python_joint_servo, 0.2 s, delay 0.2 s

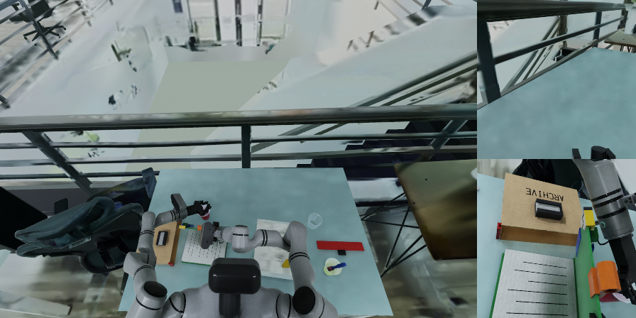R joints 72 110 -122 -102 -139 -84 181, 326 120 184, 37 46 -81, 92 -9 37, 3. L joints -36 -98 80 29 77 66 -81, 501 170 97, 51 -73 -46, -82 -57 1, 31. Camera -72 -48 1233, 62 4 -78, 2 -100 -3
right.servo_j([1.249, 1.925, -2.122, -1.787, -2.422, -1.470, 3.163])
right.gripper.move(0.003)
left.servo_j([-0.631, -1.718, 1.393, 0.506, 1.351, 1.146, -1.417])
left.gripper.move(0.031)

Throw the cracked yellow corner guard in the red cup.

right.servo_j([1.249, 1.925, -2.121, -1.788, -2.423, -1.470, 3.163])
right.gripper.move(0.000)
left.servo_j([-0.515, -1.638, 1.415, 0.772, 1.374, 1.191, -1.581])
left.gripper.move(0.032)
